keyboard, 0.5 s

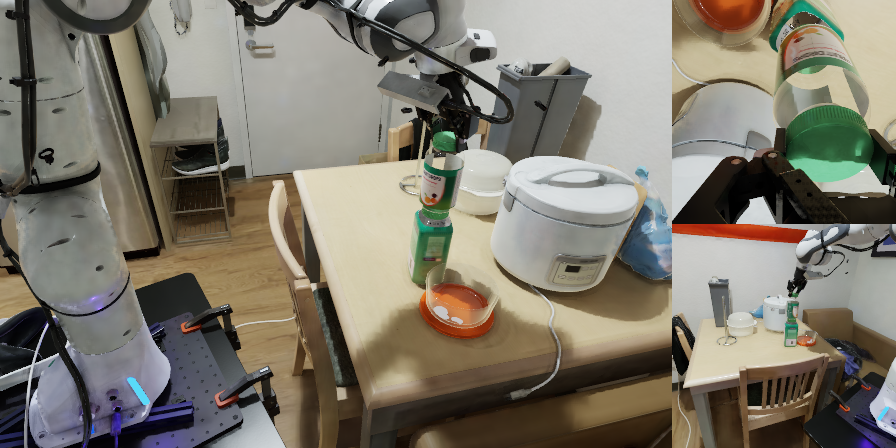R 228 337 787, 26 95 19, -60 0 80, 60. Camera 680, 1 56 83, 100 -1 0

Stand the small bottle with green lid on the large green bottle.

> z28
